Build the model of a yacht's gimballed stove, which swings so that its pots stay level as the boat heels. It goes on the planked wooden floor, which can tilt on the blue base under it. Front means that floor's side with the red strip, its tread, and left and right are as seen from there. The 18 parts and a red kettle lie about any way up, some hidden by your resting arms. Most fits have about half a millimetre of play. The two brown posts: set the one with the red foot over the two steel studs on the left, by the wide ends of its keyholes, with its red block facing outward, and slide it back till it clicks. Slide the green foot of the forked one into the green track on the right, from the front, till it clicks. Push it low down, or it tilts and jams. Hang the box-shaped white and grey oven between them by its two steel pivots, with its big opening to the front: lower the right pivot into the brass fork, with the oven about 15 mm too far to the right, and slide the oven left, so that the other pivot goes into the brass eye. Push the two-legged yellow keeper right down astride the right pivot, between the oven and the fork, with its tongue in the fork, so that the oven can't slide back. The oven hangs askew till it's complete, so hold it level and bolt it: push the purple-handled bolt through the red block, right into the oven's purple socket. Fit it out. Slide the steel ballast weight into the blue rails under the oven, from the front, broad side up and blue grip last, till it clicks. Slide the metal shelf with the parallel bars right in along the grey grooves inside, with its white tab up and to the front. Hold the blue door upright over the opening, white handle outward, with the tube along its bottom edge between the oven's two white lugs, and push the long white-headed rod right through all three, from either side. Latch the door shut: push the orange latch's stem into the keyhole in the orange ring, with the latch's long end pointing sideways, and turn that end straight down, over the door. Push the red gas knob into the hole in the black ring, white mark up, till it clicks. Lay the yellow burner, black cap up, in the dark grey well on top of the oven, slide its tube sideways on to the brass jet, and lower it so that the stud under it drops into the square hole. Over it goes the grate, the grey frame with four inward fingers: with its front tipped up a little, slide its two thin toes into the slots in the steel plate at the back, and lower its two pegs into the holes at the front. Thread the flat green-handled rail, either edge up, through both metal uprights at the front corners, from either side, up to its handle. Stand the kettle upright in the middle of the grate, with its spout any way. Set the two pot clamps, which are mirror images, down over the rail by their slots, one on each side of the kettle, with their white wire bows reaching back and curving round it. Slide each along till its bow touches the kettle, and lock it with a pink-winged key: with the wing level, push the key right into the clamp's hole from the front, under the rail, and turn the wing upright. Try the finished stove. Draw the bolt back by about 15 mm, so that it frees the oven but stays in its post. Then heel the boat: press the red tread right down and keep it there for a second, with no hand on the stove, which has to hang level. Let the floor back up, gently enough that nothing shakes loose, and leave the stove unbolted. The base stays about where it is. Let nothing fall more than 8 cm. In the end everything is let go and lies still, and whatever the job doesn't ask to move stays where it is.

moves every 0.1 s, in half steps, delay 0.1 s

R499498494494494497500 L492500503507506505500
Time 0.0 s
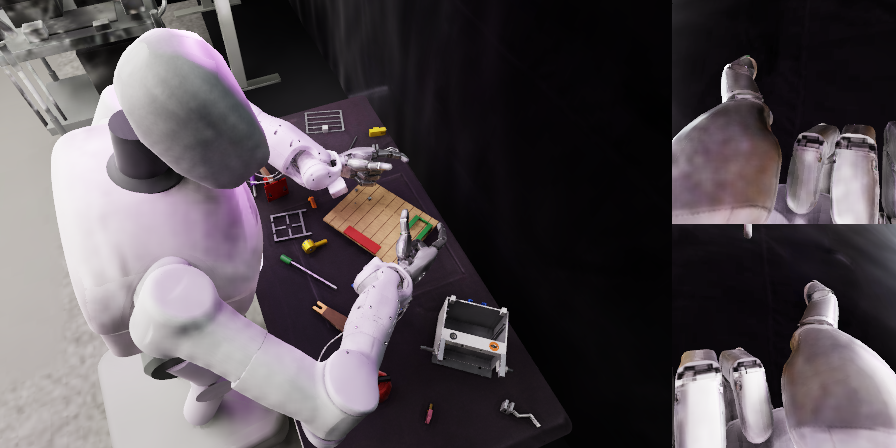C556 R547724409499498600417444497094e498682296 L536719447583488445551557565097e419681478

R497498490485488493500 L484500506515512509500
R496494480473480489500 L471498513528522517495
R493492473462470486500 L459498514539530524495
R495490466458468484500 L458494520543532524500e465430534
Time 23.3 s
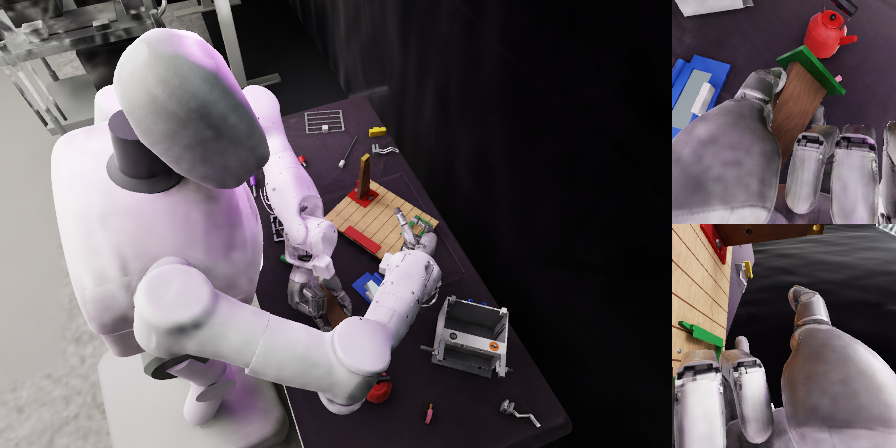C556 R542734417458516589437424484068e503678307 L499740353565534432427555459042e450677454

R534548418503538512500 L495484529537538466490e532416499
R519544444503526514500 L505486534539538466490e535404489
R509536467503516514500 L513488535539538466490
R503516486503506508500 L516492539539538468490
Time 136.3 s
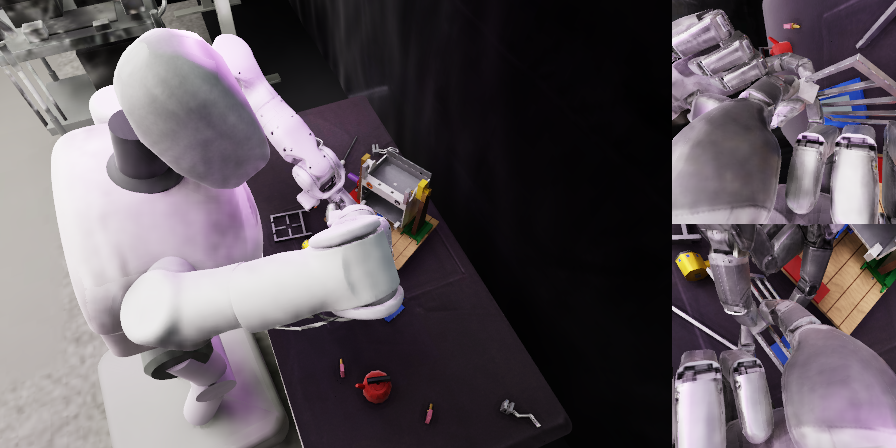C556 R501737395492564576560442555015e504626325 L502735394481548414569569523016e435661477

L506490518500500500514
L507482531
L510478539
L510476541
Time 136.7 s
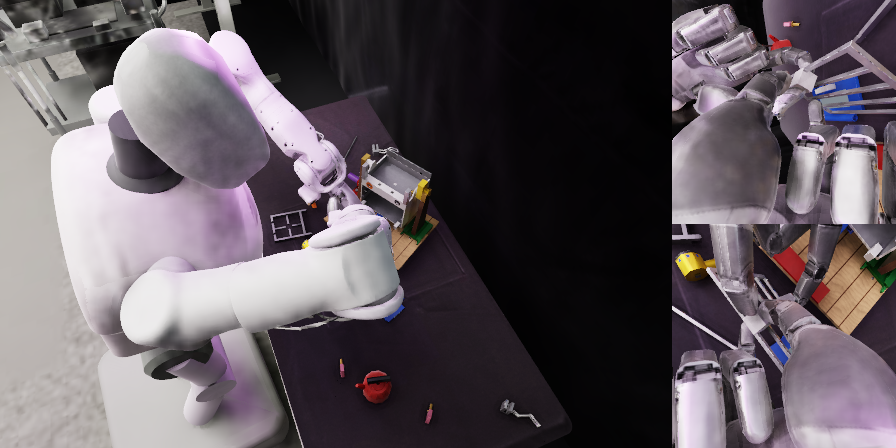C556 R501737395492564576560442555015e504626325 L503733399480548414569569523031e433659478

L506484524
L503494506
hold
hold
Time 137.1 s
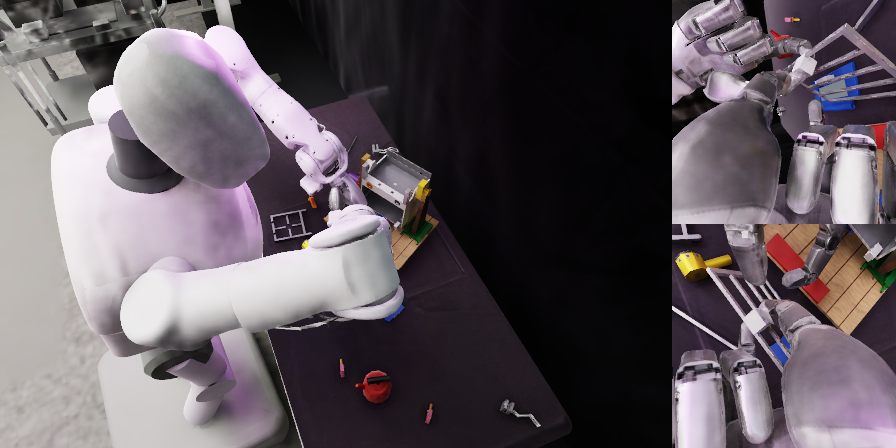C556 R501737395492564576560442555015e504626324 L504731403480548414569569523031e431657480

R486498497507498493490 L498496504505502489507
R473498493515496487490 L495492507510504481507
R463494492528490477490 L487488513521510466519
R457490492539486468490 L484482518528514453517
R480488506543486466490 L484480522529514451513
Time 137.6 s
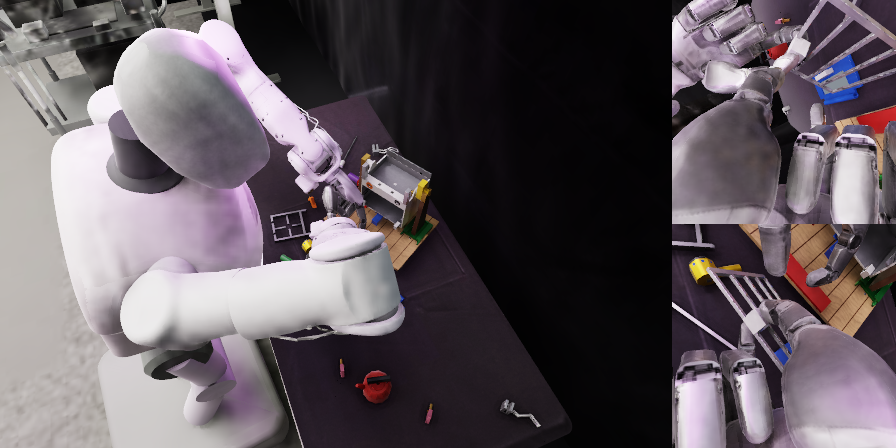C556 R494736394495552585547426548015e504627319 L501729405486561422582551525048e428654482

R504490520543486468490 L486482523529514451505
R521492528543486466490 L493484527529514449500
R529492533541486466490 L499486532531514451500
R552492543539486470490 L508490537534516453500
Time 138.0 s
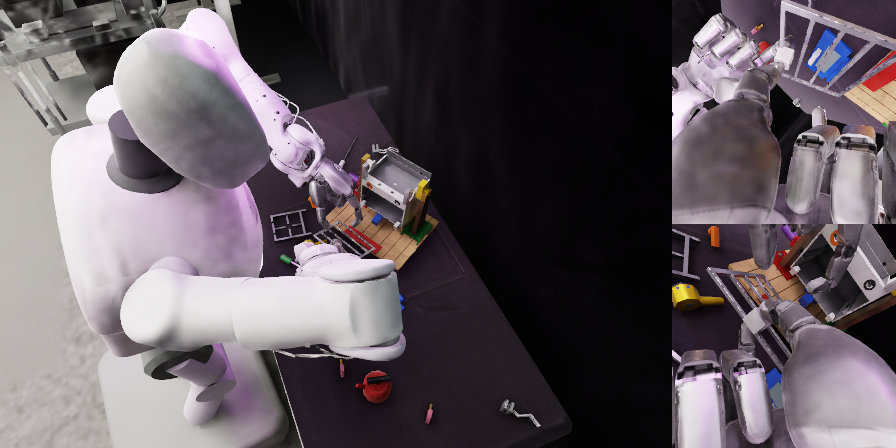C556 R496733399495523597520405524015e506633314 L499726410505578438597511522055e421650485

R571494553536488472490e513552505 L514492543534516453500
R561506552522492482490e509550515 L521494546534516453500
R549518548511498491490 L525496550536516454500
R525514528 L527498554536516454510
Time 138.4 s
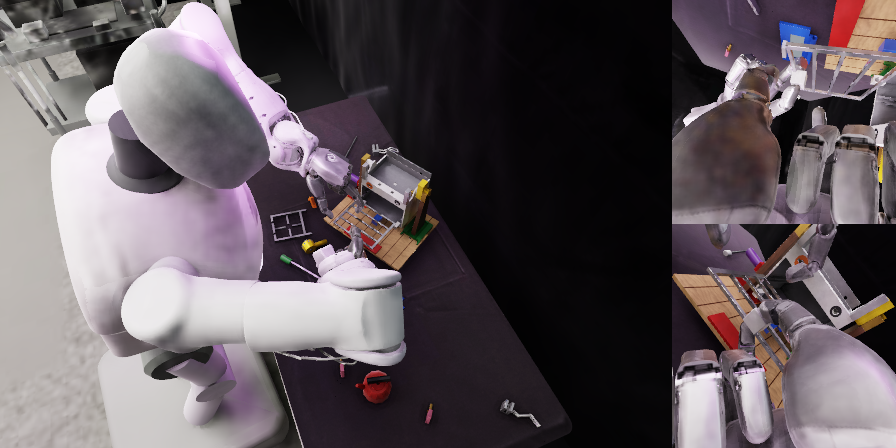C556 R509733409490503599503400504015e508642316 L502724419529586458596472507055e418647486

R503504508 L529498553536516454510
L522498540527510467508
L514498525516506478500
L507500511507504489500
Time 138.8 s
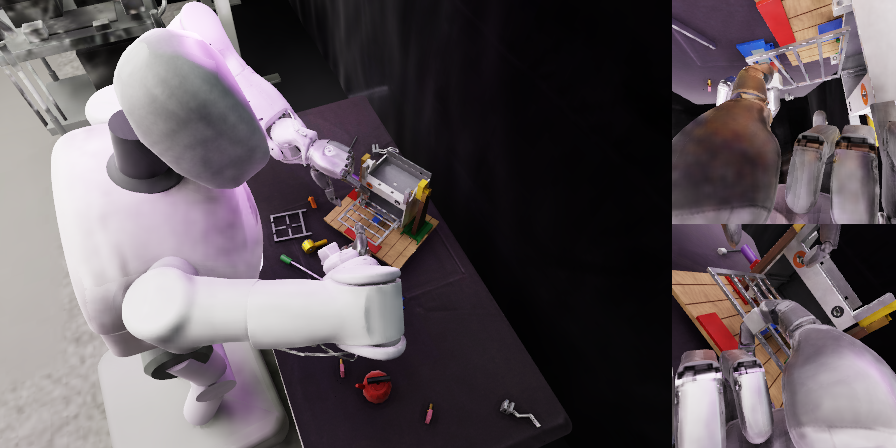C556 R511734411490502599502400502015e508644319 L508724429549583473584447490066e418647486

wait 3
R500500498
hold
R502500500
R504500502
R505500506
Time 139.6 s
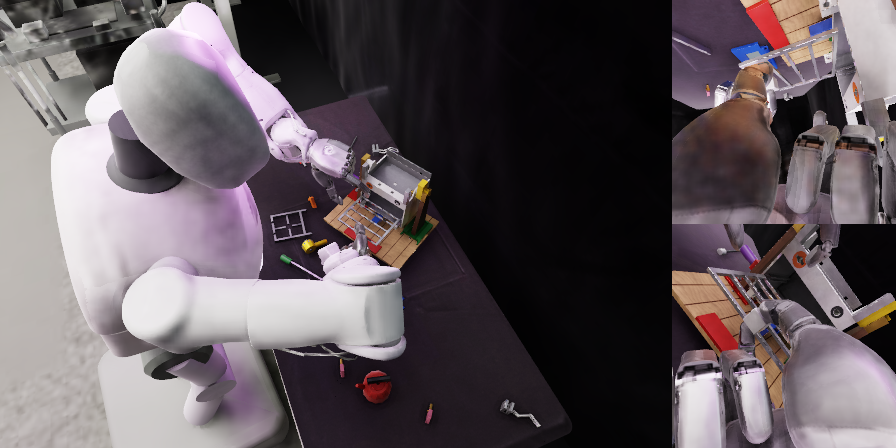C556 R511734411490502599502400502015e508644319 L508724430551582474582444488067e418647486

R505500508
R505502506
R505502506
R503500506
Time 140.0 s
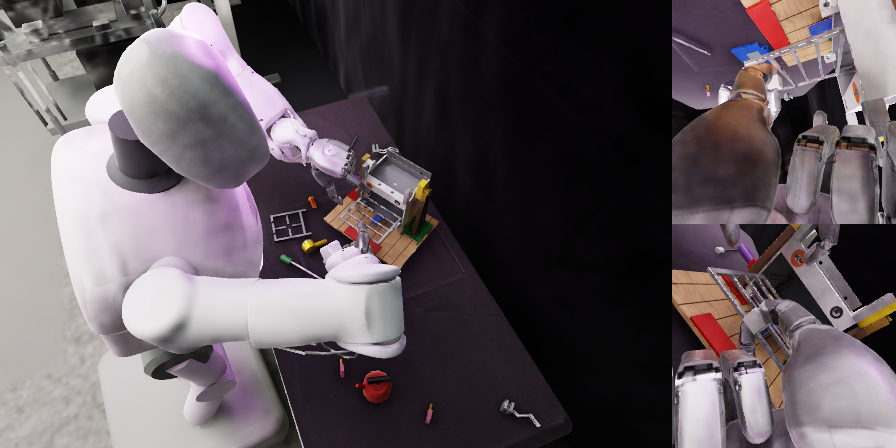C556 R512734413490502599501400502015e508645319 L508724430551582474582444488067e418647486

R503500506
R505500506
R505502506
R502502504
